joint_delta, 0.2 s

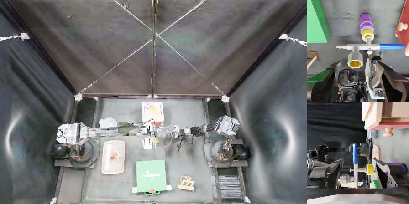R joints -32 14 58 -34 -75 -80, 119 -58 136, -2 100 -1, -1 -1 -100, 64. L joints 8 7 0 -3 60 6, 49 -2 204, 2 -41 -91, 100 3 1, 59. Camera -204 20 1248, 43 -2 -90, 0 -100 2

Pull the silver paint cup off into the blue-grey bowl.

R504497494502499501500 L500500500500500500499
